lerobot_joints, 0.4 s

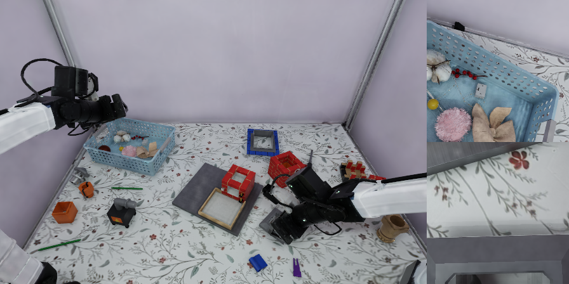R joints 45 86 36 -11 -2 -1, 222 -168 35, 32 36 -87, 72 -69 -2, 84. L joints -7 89 75 -21 1 -21, 459 343 259, 82 -11 -57, 8 -95 30, 94. Camera -184 17 678, 77 1 -64, 1 -100 -1
{"right_j1.pos": 44.8, "right_j2.pos": 86.3, "right_j3.pos": 36.0, "right_j4.pos": -11.2, "right_j5.pos": -2.0, "right_j6.pos": -0.5, "right_grip.pos": 90, "left_j1.pos": -6.9, "left_j2.pos": 89.3, "left_j3.pos": 75.0, "left_j4.pos": -21.2, "left_j5.pos": 1.0, "left_j6.pos": -21.0, "left_grip.pos": 100}

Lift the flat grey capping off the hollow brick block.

{"right_j1.pos": 45.1, "right_j2.pos": 87.5, "right_j3.pos": 33.5, "right_j4.pos": -5.8, "right_j5.pos": -0.9, "right_j6.pos": -0.4, "right_grip.pos": 76, "left_j1.pos": -6.9, "left_j2.pos": 89.3, "left_j3.pos": 75.0, "left_j4.pos": -21.2, "left_j5.pos": 1.0, "left_j6.pos": -21.0, "left_grip.pos": 100}
